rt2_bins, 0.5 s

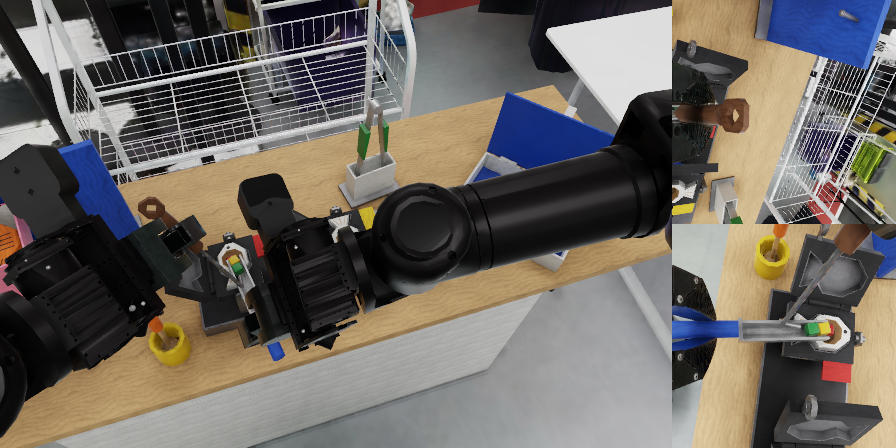R 429 81 212, 28 21 -94, 13 -98 -18, 15. L 534 147 314, 67 -25 -70, 9 -91 41, 16. Camera 155 77 835, 53 -17 -83, -30 -95 0

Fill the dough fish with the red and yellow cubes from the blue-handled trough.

0 98 128 137 128 128 128 255 96 131 143 128 128 128 255
